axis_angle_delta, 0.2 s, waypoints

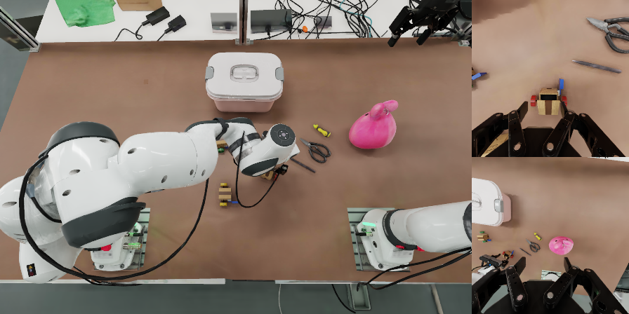R 511 -461 428, -13 2 -99, 10 -99 -3, 84. L 229 -82 57, 0 1 -100, -35 -94 -1, 71. Camera -8 36 932, 32 1 -95, -1 -100 -1

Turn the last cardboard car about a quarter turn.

right gripper: 8.4
left position: 0.5 -0.9 -1.1; rotation: -0.95 0.03 -0.32 0.5; gripper: 3.2
